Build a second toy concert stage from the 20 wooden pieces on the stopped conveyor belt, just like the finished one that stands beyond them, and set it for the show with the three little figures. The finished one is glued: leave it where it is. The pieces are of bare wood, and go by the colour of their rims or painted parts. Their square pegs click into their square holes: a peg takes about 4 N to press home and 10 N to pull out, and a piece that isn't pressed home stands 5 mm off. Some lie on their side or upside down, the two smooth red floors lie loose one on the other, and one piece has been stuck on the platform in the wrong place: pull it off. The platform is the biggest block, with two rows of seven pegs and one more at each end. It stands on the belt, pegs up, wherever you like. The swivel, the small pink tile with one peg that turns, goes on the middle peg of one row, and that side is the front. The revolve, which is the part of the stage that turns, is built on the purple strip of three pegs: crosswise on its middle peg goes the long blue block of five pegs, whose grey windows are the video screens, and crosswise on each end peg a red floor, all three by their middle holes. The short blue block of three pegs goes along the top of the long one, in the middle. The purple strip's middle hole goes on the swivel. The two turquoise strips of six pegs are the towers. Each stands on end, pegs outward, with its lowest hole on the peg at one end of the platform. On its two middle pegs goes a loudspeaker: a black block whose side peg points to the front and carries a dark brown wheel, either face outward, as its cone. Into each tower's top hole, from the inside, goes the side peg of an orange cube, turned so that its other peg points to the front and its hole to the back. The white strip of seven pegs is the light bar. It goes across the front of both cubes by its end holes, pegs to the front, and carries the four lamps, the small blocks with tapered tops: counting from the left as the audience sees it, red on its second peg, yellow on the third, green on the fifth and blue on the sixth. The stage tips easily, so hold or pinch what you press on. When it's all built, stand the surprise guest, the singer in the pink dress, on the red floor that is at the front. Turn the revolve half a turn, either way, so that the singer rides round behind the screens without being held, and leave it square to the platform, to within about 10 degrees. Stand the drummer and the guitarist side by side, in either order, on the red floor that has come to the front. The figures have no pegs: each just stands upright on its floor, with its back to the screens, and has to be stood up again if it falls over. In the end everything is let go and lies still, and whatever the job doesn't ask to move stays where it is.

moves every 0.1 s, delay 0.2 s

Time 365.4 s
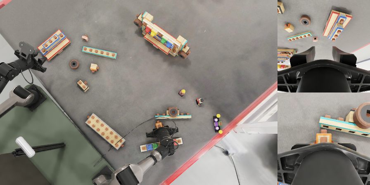C582 R523868257487588546597502524031 L380820338531580552414499552045

R499502509
R500501509
R501500509502502499490
R501499509
R501499510
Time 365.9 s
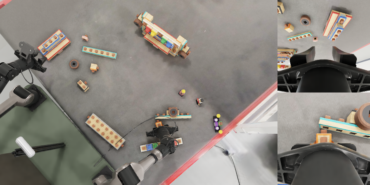C582 R523869258487588545597502525031 L380820338531580552414499552045

R501499510
R502499509501503499490
R503499508501504499490
R504499508501504499490
R504499508501504499490
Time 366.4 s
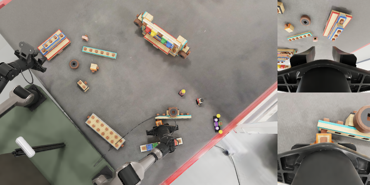C582 R524869260487588546597502524031 L380820338531580552414499552045

R504499507501504499490
R505499507501503499490
R503499506501507499490
R502498506501511499490
R500499506501514499490
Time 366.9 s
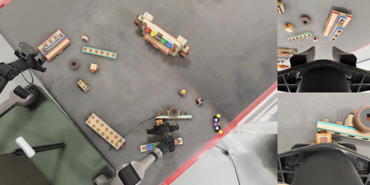C582 R524869261488588546598502520031 L380820338531580552414499552045

R499499505501517499490
R499499505501517499490
R499499505501516499490
R499499505501513499490
R499499505501510499490
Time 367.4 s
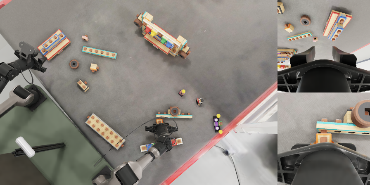C582 R524868262496588547600503503031 L380820338531580552414499552045

R500499505501507498490
R500499505501506498490
R500499504501504498490
R500499503501503498490
R500499502
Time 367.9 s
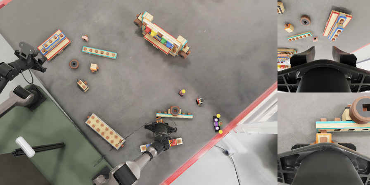C582 R523868263500588547600503494031 L380820338531580552414499552045

R500499502
R500499502
R500499502
hold
hold
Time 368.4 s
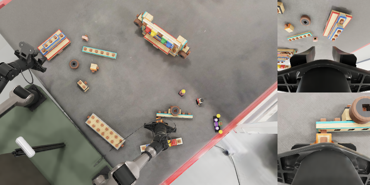C582 R523869264502588548600501493031 L380820338531580552414499552045

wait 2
R503499498500499500490
R505499496499498500490
R505498495
R505498494500493500490
R505498492499488499490
R504496492499482499490
R501496494499479500490
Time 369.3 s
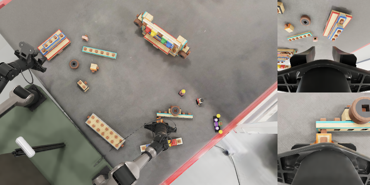C582 R524868263501588548600500497031 L380820338531580552414499552045

R500499495499484501490
R500501496499491501490
R500502496499496501490
R500502496
R500502496
